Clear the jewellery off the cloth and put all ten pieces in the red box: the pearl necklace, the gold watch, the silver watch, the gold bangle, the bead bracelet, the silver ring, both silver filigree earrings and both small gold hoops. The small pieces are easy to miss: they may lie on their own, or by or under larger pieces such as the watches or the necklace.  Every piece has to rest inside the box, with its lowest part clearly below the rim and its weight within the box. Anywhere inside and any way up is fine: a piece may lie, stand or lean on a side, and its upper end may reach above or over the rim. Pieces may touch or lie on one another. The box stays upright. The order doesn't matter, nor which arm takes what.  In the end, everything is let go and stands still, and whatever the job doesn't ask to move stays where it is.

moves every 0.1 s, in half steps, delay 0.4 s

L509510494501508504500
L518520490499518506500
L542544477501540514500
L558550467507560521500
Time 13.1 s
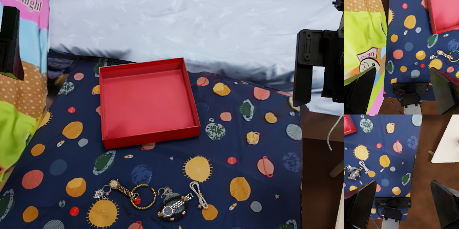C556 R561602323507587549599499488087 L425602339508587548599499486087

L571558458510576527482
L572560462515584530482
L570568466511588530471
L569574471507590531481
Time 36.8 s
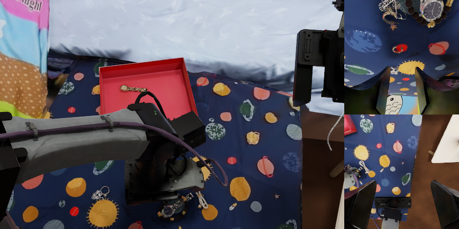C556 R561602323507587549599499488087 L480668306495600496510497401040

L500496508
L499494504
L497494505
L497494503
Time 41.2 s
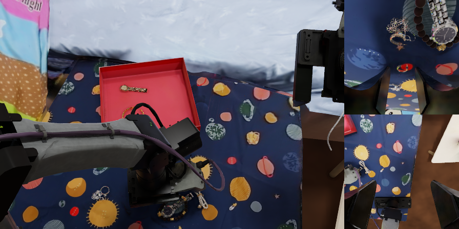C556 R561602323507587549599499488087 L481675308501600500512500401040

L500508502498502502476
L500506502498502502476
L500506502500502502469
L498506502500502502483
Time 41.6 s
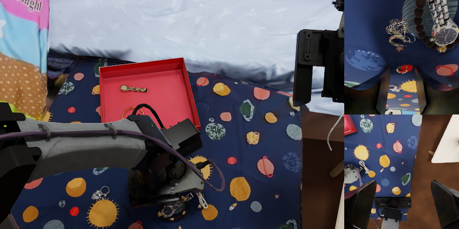C556 R561602323507587549599499488087 L481676308500600499512499401040

L499506504500502502485
L499506504500502502485
L499506504500502502485
L499506504
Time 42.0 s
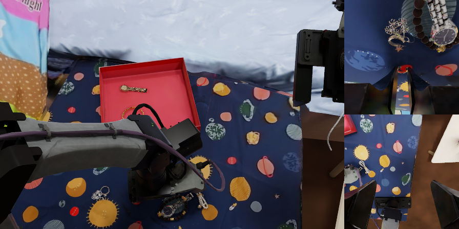C556 R561602323507587549599499488087 L481676308500600499512499401016

L499506504
L498506502
L499506504
L499506504
L499468504500500502490
L499428504500498502490
L498382519500492502490
L493348534500488502490
L477350571500484502490
L460366597499482504490
L446406620496484509490
L446444628491488514490
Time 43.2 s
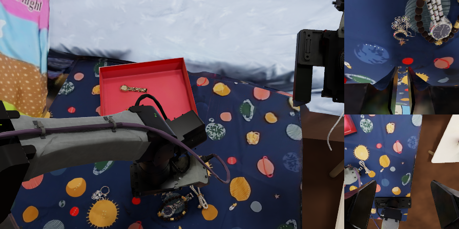C556 R561602323507587549599499488087 L484665312501600499514499401016

L449480632487492515490
L453494633487494513490
L456522628490496510490
L461548621492494508490
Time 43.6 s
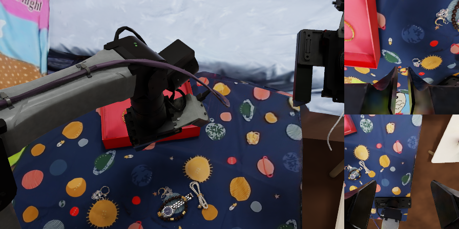C556 R561602323507587549599499488087 L482648334505600504529502404016

L468584577490496508490
L477606544492496508490
L487594515495498505490
L499578513
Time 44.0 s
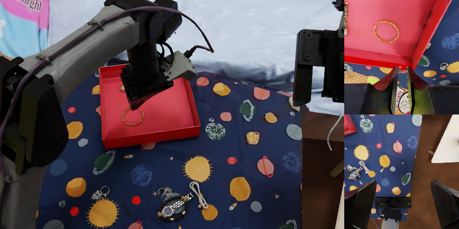C556 R561602323507587549599499488087 L478652359503600502537501407016

L502550518
L502532518506500499490
L501518514504500499514
L498514509502500502514
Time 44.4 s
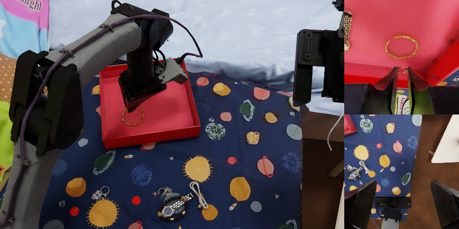C556 R561602323507587549599499488087 L474668363499600496540497408016

L495510503500500502512
L494510501
L492510502
L494508501
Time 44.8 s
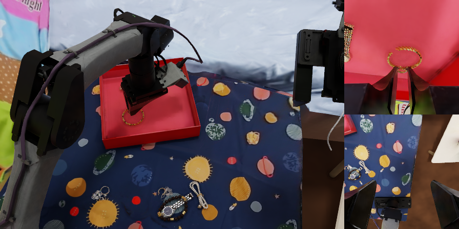C556 R561602323507587549599499488087 L475670364501600499540499408028

L494466501498498502500
L494426499498496502500
L488386474498490502500
L477368442497484505500
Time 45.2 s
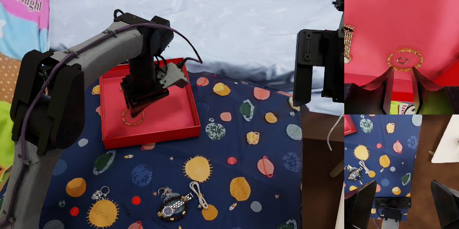C556 R561602323507587549599499488087 L475670364501600499540499408029

L459392378491478506500
L455398342495476505500
L454422318500476502509
L470446326506476499509
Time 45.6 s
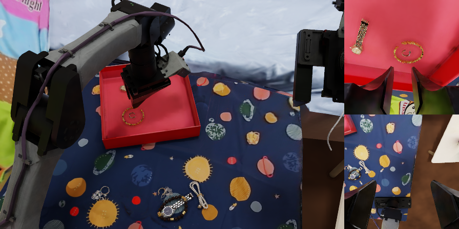C556 R561602323507587549599499488087 L476661365501600500542499409029

L476490342509476496509
L479522355511474495500
L487558392511474495500
L499578431513474493500
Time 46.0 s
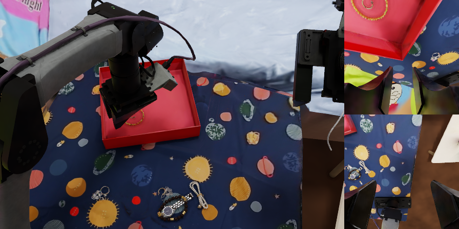C556 R561602323507587549599499488087 L467651337497600494551496414037

L511574477514478491500
L517562502516482490500
L524532517518488488500
L523518520514494491500
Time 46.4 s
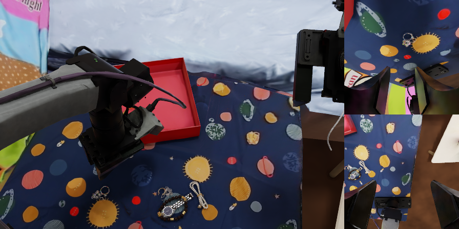C556 R561602323507587549599499488087 L461659313495600492559497419040

L518508515511496494500
L510506508507498496500
L507504503
hold
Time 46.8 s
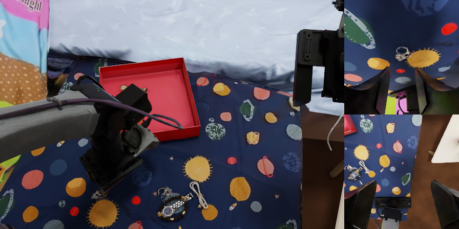C556 R561602323507587549599499488087 L462668313498600496564498424040

hold
hold
hold
hold
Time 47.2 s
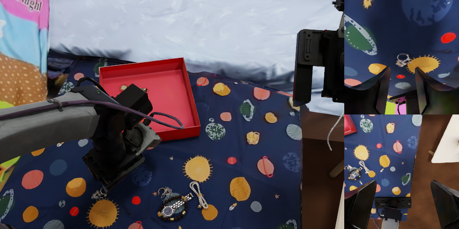C556 R561602323507587549599499488087 L463669314500600498565499424040

hold
hold
hold
L498512502
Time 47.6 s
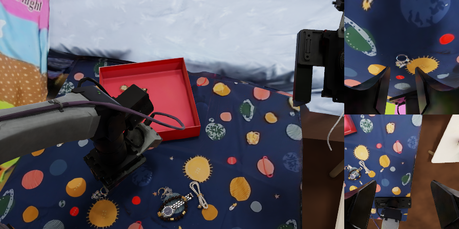C556 R561602323507587549599499488087 L463669313500600498565499424040

L500526502
L500532502
L503532503
L503526505
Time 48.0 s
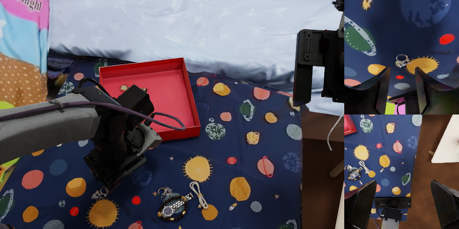C556 R561602323507587549599499488087 L463669313499600498565499424040

L503520503
L503516503
L500516502
L500516502
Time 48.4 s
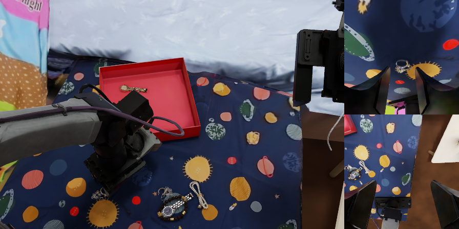C556 R561602323507587549599499488087 L463673313499600499565499424040

L500516500
L500510500
L500506500
L500504500
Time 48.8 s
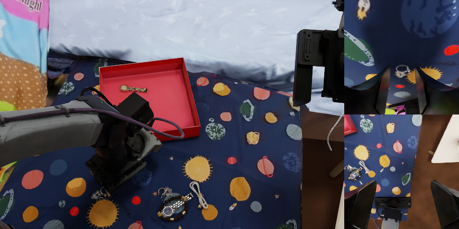C556 R561602323507587549599499488087 L463675313500600500565500424040

L500504500
L500504500
L500504500
L500504500
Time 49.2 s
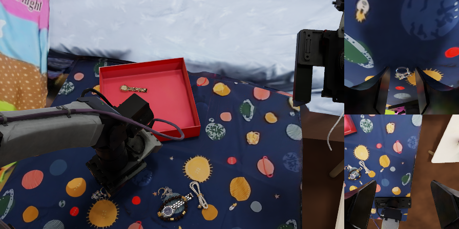C556 R561602323507587549599499488087 L463676314500600500565500424040

L500504500
L500504500
hold
L500504500498500500478
L500502500498500500478
L498502500498500502468
L496502501500502502479
L497502503500502502481
L497502503500500502481
L497502503500500502481
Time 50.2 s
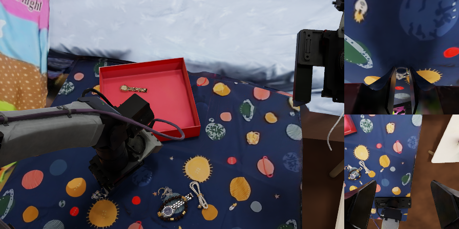C556 R561602323507587549599499488087 L464676313500600499565499424021

hold
L497502503
hold
L497502503
hold
L498464500500504502490
L498426500500508502490
L498384511500518502490
L498352521500524500490
L494356555500532500490
L485374583497536503490
L479412609493538506490
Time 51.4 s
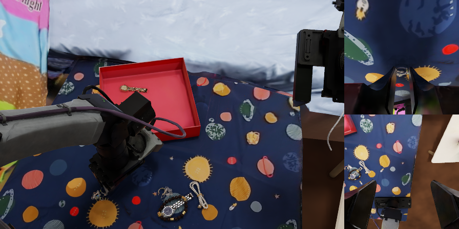C556 R561602323507587549599499488087 L465670315499600499564500423020

L474448622488540511490
L474474624486544511490
L479480629490544508490
L482488633493544506490
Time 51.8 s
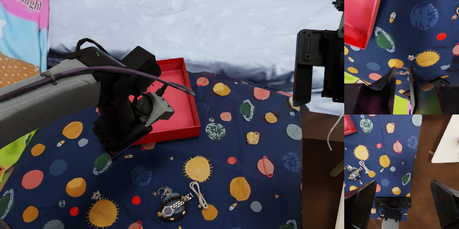C556 R561602323507587549599499488087 L469650331504600505554502416020

L482494633495544505490
L481528621505544503490
L479558611515544501490
L479586572509540502490
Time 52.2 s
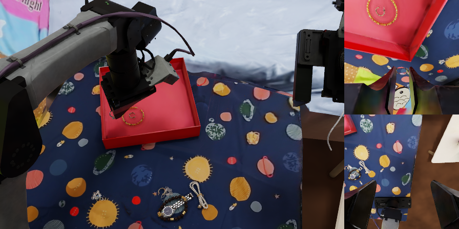C556 R561602323507587549599499488087 L470649356502600503540502408021

L490604566506536501490
L496600546500528502490
L495586534498522502490
L493548524500514500490
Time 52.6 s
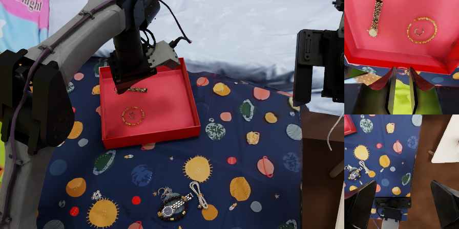C556 R561602323507587549599499488087 L469657372502600506523505403021

L492522520503510497490
L491506516503508497514
L488504513502506498514
L488500511502504498512
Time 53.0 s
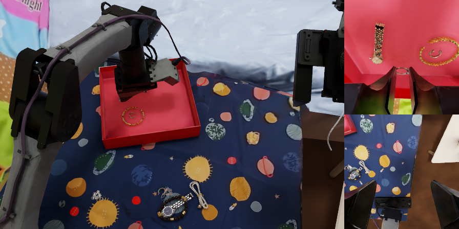C556 R561602323507587549599499488087 L469672376501600503513503401021

L488500509
L488500509
L487500507
L487498507
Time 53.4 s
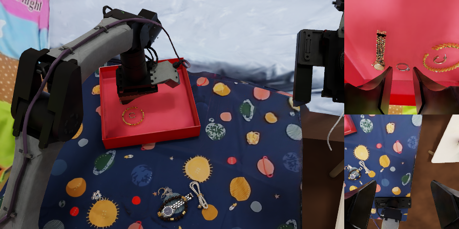C556 R561602323507587549599499488087 L469673377501600505511504401033

L487458505503508497500
L486416503507512496500
L482382465498522500500
L478350429491530504500
L474348381491536504500
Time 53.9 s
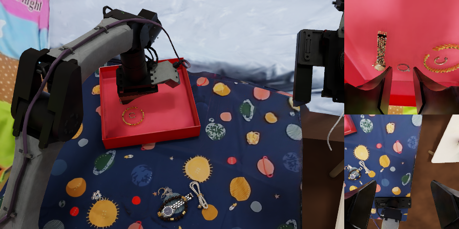C556 R561602323507587549599499488087 L469673377502600505511505401033

L472366344492540502500
L473402311494544501508
L476432313496544499508
L478456325501542496509
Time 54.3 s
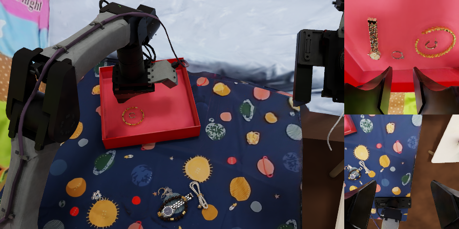C556 R561602323507587549599499488087 L467662371500600501502501400033

L483466340505540493500
L487490347508540490500
L490512353508540490500
L492552387506536490500
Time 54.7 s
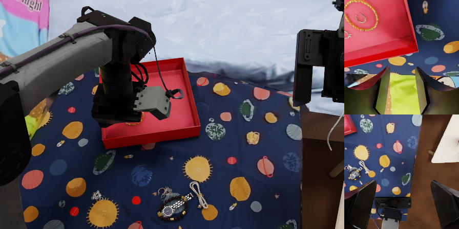C556 R561602323507587549599499488087 L462652339496600495482494402042

L498580425506530490500
L506580472506520490500
L516566499508514488500
L524534515511510483500
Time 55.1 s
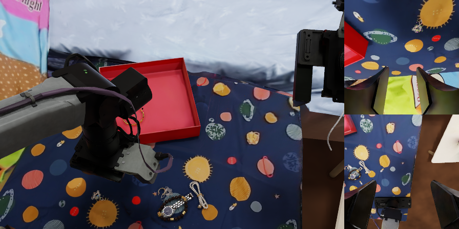C556 R561602323507587549599499488087 L458654312495600496460494408045

L522522516509510486500
L515512511506508490500
L512508508503508493500
L509504504501508496500
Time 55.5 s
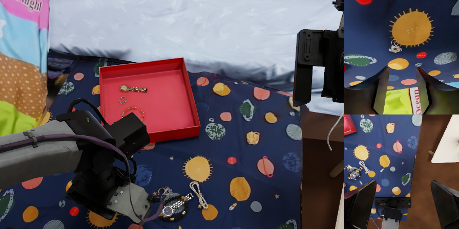C556 R561602323507587549599499488087 L457667307495600497455495411045

L504502501499508496500
L502502500499506496500
L502500498500506498500
L502500498500506498500
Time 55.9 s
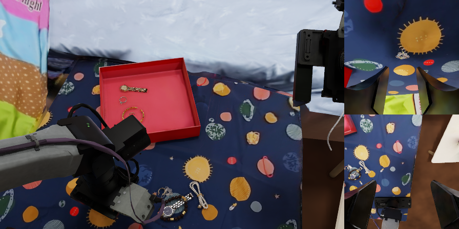C556 R561602323507587549599499488087 L459669308498600499454498411045

L502500498500506498500
L500498498500506498500
L496514499500506498500
L491528498500506498500
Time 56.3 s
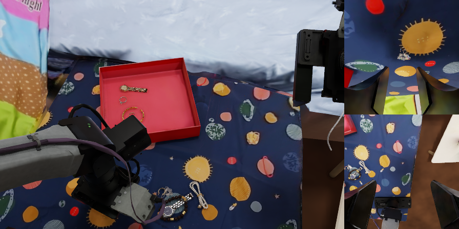C556 R561602323507587549599499488087 L459669309498600499454499411045

L492532500500506498500
L498528502499506496500
L508518507501506496500
L510512506501504496500
L507510505501504496500
L505510503
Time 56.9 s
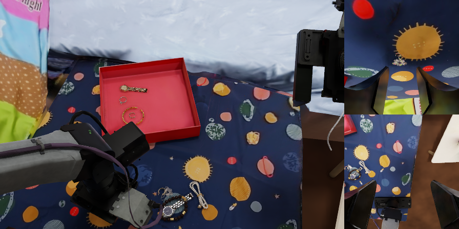C556 R561602323507587549599499488087 L457673307497600498453497412045

L500510502
L500510500
L500506500
L500504500
